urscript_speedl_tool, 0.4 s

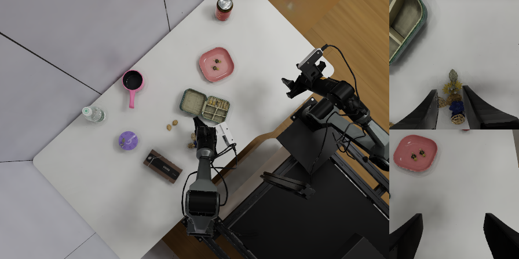R 348 1205 271, -43 78 45, 73 1 68, 68. L 48 1384 57, 2 100 1, 46 1 -89, 29. Camera 1436, 0 100 6, 100 0 0

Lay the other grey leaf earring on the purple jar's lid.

speedl(in_tool([0.000, 0.000, 0.000, 0.00, 0.00, 0.00]), a=5) # right
rq_move(90) # right
speedl(in_tool([0.004, 0.001, 0.009, 0.00, 0.00, 0.00]), a=5) # left
rq_move(184) # left
